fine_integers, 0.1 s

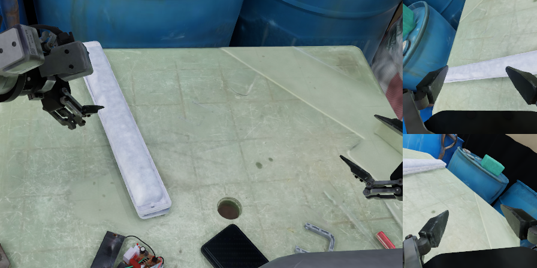R 409 -184 163, 85 46 -26, 52 -63 58, 84. L 518 238 174, 56 -54 -62, -82 -27 -51, 88. Camera 0 197 700, 60 -18 -78, -11 -98 14
40915,-18397,16315,20428,13030,18547,8411,51780,23806,17426,20792,-18883,13536,8820

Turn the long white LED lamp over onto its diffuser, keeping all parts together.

41494,-17061,15818,19861,13395,18706,8380,52203,23515,17169,20332,-19752,13158,8820
